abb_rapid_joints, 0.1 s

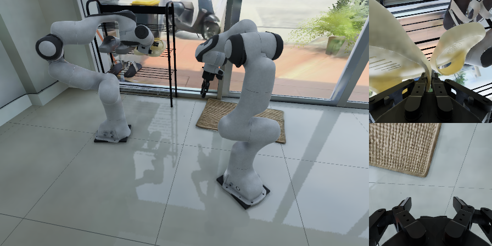R joints -42 3 20 -122 17 115 49, 351 -31 239, -31 12 -94, -86 -47 22, 85. L joints 14 -60 21 -157 84 114 65, 427 401 483, 79 44 -43, -34 90 28, 6. Camera -754 -495 894, 71 38 -59, 48 -88 0
T_ROB_R: MoveAbsJ [-42.4,3.2,19.8,-122.3,17.2,114.6,49.0], vmax, fine, tool0;
T_ROB_R: g_MoveTo 84.5;
T_ROB_L: MoveAbsJ [14.2,-59.7,20.7,-156.8,83.8,113.8,65.3], vmax, fine, tool0;
T_ROB_L: g_MoveTo 6.3;

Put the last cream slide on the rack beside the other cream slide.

T_ROB_R: g_MoveTo 85.0;
T_ROB_L: MoveAbsJ [13.7,-56.4,25.9,-154.6,87.6,118.5,65.0], vmax, fine, tool0;
T_ROB_L: g_MoveTo 0.0;
